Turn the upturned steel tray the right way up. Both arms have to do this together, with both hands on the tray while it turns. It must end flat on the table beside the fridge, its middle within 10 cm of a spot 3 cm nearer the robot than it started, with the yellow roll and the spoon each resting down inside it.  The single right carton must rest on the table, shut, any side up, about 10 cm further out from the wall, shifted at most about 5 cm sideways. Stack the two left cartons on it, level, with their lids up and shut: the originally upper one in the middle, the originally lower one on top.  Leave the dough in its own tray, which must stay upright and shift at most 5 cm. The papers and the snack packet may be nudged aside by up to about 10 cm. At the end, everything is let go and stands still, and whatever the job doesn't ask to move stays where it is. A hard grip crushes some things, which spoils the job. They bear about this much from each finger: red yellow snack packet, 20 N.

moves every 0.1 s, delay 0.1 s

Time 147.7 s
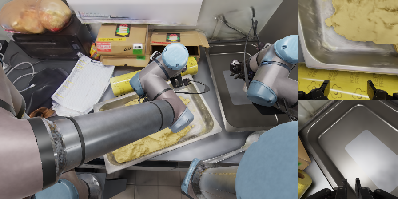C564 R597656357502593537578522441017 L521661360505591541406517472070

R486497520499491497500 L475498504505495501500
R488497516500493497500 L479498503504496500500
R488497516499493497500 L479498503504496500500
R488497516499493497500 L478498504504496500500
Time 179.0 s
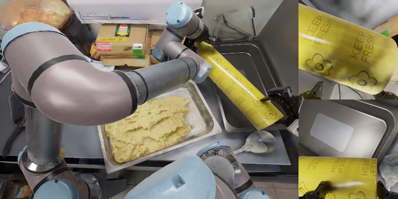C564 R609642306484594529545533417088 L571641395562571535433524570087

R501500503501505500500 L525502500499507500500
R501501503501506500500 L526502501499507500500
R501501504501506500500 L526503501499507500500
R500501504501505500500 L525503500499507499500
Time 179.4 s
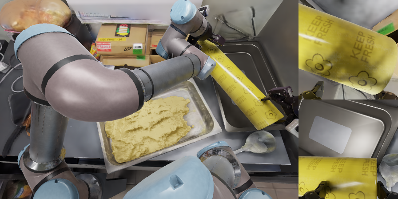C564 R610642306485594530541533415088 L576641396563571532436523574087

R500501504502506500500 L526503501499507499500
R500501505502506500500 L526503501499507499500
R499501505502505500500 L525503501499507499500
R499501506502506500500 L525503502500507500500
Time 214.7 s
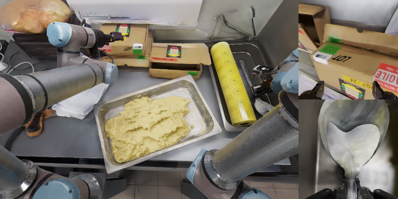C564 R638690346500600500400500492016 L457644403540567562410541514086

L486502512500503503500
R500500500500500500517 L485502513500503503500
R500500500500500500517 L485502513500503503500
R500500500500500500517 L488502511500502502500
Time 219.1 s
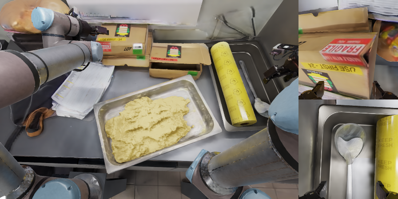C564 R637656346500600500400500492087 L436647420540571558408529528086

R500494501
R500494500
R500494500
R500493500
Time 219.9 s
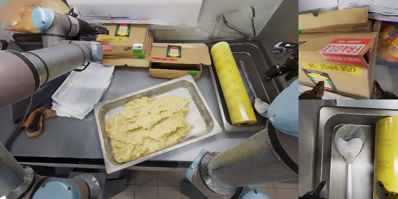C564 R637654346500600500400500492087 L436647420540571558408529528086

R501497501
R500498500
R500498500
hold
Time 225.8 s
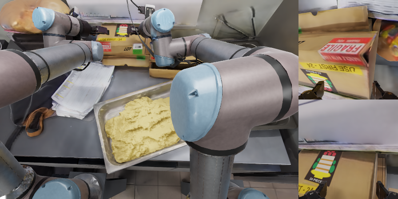C564 R484649419465571561594529520087 L437648421540571558409528529086

R501508510 L500510509
R501508510 L500511510
R502508510 L500510509
R502508509 L500510509
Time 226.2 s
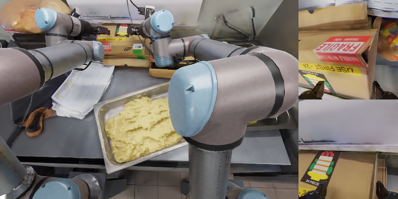C564 R484651421465571561594529520087 L437650423540571558409528529086

R502507509 L500509508
R502506508 L500509507
R501506507 L501508507
R500505507 L501507506
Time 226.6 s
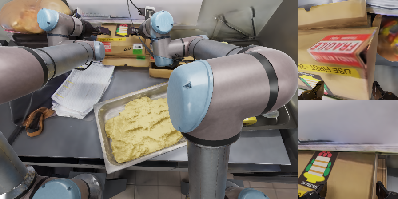C564 R484653423465571561594529520087 L437652425540571558409528529086

R500504506 L502507506
R500504506 L502506505
R500503505 L502506504
R499502504 L503505503
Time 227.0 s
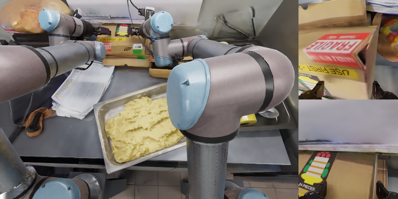C564 R484655424465571561594529520087 L437654426540571558409528529086

R498501503 L503504502
R497500503 L504503502
R497500502 L504502501
R497500502 L505502501
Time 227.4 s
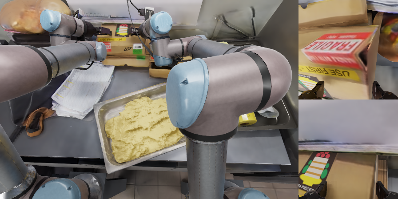C564 R483655425465571561594529520087 L438654427541571558409528529086

R497500501 L505502501
R497500501 L504502501
R497500501 L504502501
R497500501 L504502500
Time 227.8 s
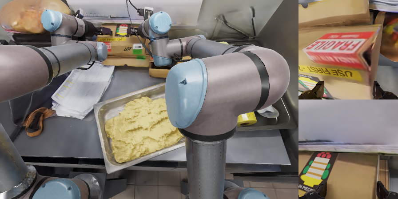C564 R482655425465571561594529520087 L439655427541571558409528529086

R497499501 L504501500
R497499501 L504501500
R497499501 L504501500
R497499501 L504501500
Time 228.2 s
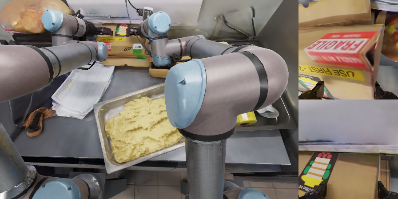C564 R482655425466571562594529520088 L439655427540571558409528529086

R497499500 L504501500
R497500500 L504501499
R497500500 L503501499
R497499499 L503501499
R498499499 L503501499
R498499499 L503501499
R498499499 L503501499
R498499499 L503501499
R498499499 L503501499
R498499499 L503501499
R498499499 L503501499
R498499499 L503501499
R498499499 L503501499
R498499499 L503501499
R497499499 L503501499
R497499499 L503501499
R497499499 L503501499
R498499499 L503501499
R498499499 L503501499
R498499499 L503501499
R498499499 L503501499
R498499499 L503501499
R497496495 L503497495
R497492491 L503494491
R497491485 L503493485
R497491481 L503493481
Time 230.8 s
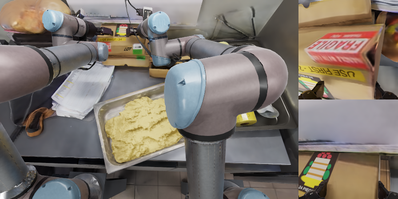C564 R482655425466571562594528519088 L440655427540571558408528529086

R497493483 L503495484
R497494482 L503496482
R497494480 L502497481
R497495484 L503497484
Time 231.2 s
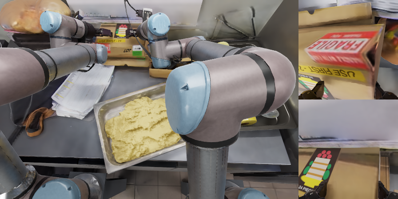C564 R481654420466571561594528519088 L439653422540571558408528529086

R498493483 L504495483
R500491483 L506493483
R504487483 L510489484
R506484484 L512487484
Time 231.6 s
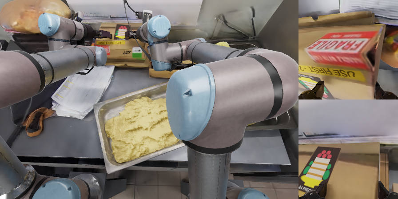C564 R482653416466571561594528519088 L440652418540571558408528529086

R506486488 L511488488
R507484490 L513487489
R508484490 L514487489
R506487492 L512489492
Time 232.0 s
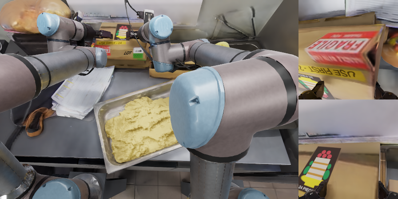C564 R483650413466571562594528519088 L441649415540571558408528529086

R507485491 L513488491
R508484490 L514487490
R506487492 L512489492
R508485491 L513488491
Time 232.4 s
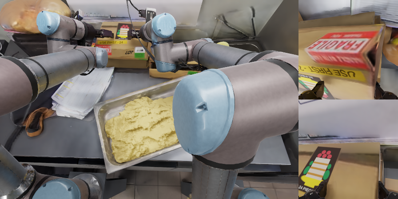C564 R486647411466571562594528519088 L444646413540571558408528529086

R509485491 L514487490
R507487492 L513489492
R509486492 L514489491
R510486491 L516488491
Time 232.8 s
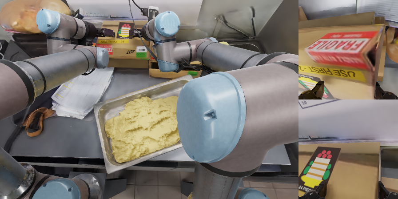C564 R488644410466571562594528519088 L446644412540571558408528529086

R508488493 L514491493
R510488492 L516490492
R512488492 L517490492
R509490493 L515492493
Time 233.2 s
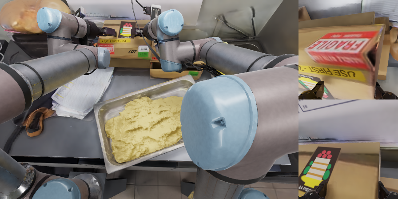C564 R491642408466571562594528519088 L449641410540571558408528529086

R511490493 L517492493
R513490492 L519492493
R511491494 L516493494
R513491494 L519493494
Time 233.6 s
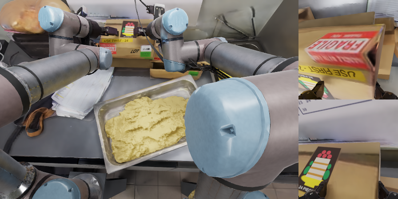C564 R494640406466571562594528519088 L452639408540571558408528529086

R515492494 L521494493
R512493495 L518495494
R514494495 L520496494
R516494495 L521496495
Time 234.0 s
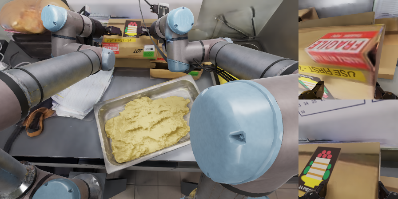C564 R498638405466571562594528519088 L456638407540571558408528529086

R512495496 L518497496
R514496496 L520498496
R516496496 L522498496
R513497496 L518499496
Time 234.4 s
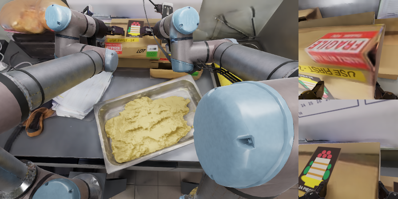C564 R501638405466571562594528519088 L459637407540571558408528529086

R515497496 L520499496
R516497496 L522499497
R519497497 L524499497
R521498497 L526499497
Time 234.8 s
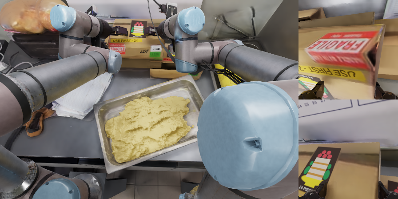C564 R506638404466571562594528519088 L464637406540571558408528529086

R516498497 L522499497
R517498497 L522499497
R517498497 L523499496
R513498497 L519499497
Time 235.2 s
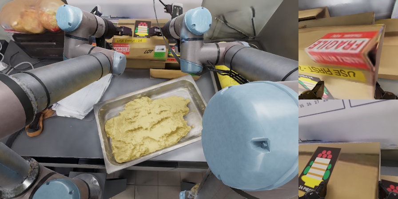C564 R510638403466571562594528519088 L469637405540571558408528529086

R515498497 L521499497
R516498497 L522499497
R519498497 L524499497
R521498496 L526499496
